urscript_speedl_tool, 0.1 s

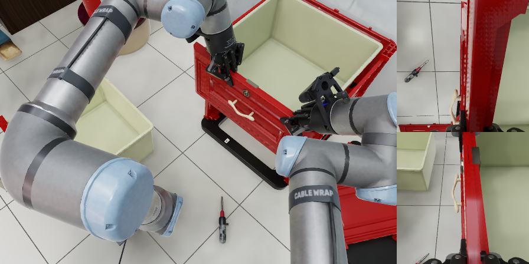R 228 669 432, -42 78 47, 71 -4 70, 15. L 93 672 563, 29 93 -21, 67 -4 74, 15. Camera 1119, 0 86 51, 100 0 0

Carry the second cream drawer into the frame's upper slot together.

speedl(in_tool([-0.007, 0.005, 0.010, 0.00, 0.00, 0.00]), a=5) # right
rq_move(255) # right
speedl(in_tool([0.003, -0.001, 0.011, 0.00, 0.00, 0.00]), a=5) # left
rq_move(255) # left
